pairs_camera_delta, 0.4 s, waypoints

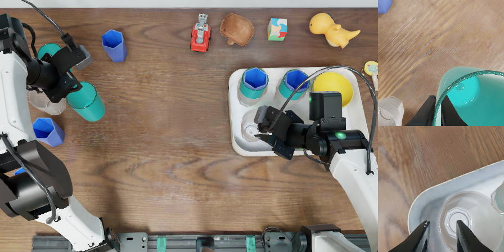R 182 15 799, -60 -7 80, 39 -90 21, 24. L -277 -99 778, 34 9 94, 65 70 -30, 7. Camera 906, 1 -32 -95

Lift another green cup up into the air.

R: position x=+3 y=-7 z=-8 rotation rx=+1.3 ry=-0.8 rz=+0.5 grip=+1 | L: position x=-1 y=-7 z=-14 rotation rx=+2.1 ry=-0.6 rz=+0.5 grip=-7
